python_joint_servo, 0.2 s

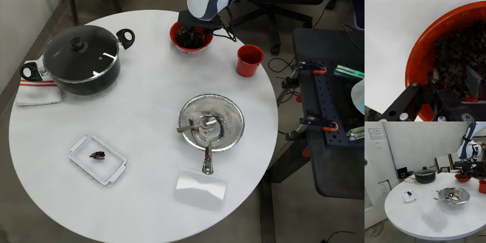R joints -17 49 -12 -107 18 155 56, 527 -303 34, -1 0 -100, 99 -12 -1, 40. Camera 539 467 814, 3 -46 -89, -100 -7 1
arm.servo_j([-0.296, 0.858, -0.211, -1.872, 0.311, 2.699, 0.976])
arm.gripper.move(0.040)

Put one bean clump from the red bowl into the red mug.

arm.servo_j([-0.281, 0.862, -0.219, -1.864, 0.312, 2.692, 1.008])
